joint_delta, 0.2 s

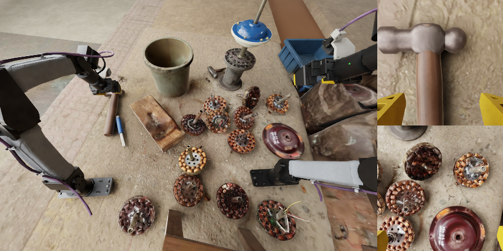R joints -12 78 98 -83 -5 -12, 277 -445 315, 46 -1 -89, 1 -100 1, 93. L joints -4 116 90 -47 0 -9, 452 366 87, 30 -1 -95, 8 -100 4, 64. Camera -33 -5 617, 45 -5 -89, -5 -100 3

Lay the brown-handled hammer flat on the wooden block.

L504500474506483510501
